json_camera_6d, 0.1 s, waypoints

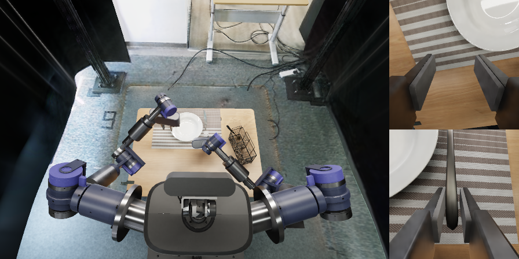R 73 53 1392, 5 -14 99, 100 -5 -6, 14. L -158 -6 1319, -1 45 89, 98 20 -9, 40. Camera 1315, 1 -46 -89
{"right": {"position": [0.073, 0.053, 1.392], "rotation": [-0.061, -0.988, -0.141, 0.997, -0.053, -0.058], "gripper": 0.014}, "left": {"position": [-0.158, -0.006, 1.319], "rotation": [0.217, -0.871, 0.441, 0.976, 0.196, -0.093], "gripper": 0.040}}

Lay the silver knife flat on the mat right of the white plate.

{"right": {"position": [0.077, 0.054, 1.401], "rotation": [-0.065, -0.988, -0.142, 0.996, -0.057, -0.061], "gripper": 0.009}, "left": {"position": [-0.161, -0.004, 1.322], "rotation": [0.169, -0.878, 0.448, 0.986, 0.153, -0.073], "gripper": 0.040}}
